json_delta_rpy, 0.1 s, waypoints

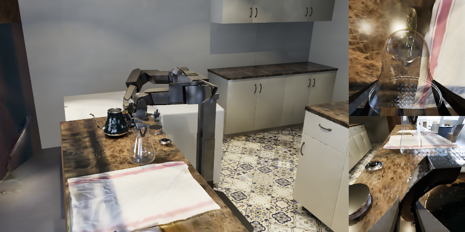R 492 -59 86, 2 97 -26, 100 -2 0, 19. L 533 324 168, 3 1 -100, -6 100 1, 85. Base. Camera 864 1815 811, -31 -89 -34, -94 33 0

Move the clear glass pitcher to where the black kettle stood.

{"right": {"position": {"x": -0.5, "y": 0.2, "z": 1.2}, "rotation": {"roll": -0.1, "pitch": 0.0, "yaw": -0.5}, "grip": 0.00}, "left": {"position": {"x": -2.5, "y": -1.8, "z": -2.0}, "rotation": {"roll": 0.0, "pitch": 0.2, "yaw": -0.6}, "grip": 0.44}}
